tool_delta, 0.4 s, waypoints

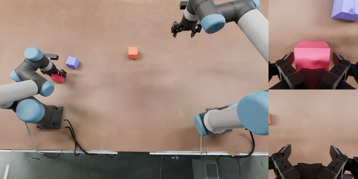R 257 773 564, 0 100 0, 100 0 0, 85. L -523 1026 438, 0 100 0, 99 0 -10, 85. Camera 1060, -1 95 32, 100 1 0

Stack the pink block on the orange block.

R500500500500500500499 L500499506500500500448
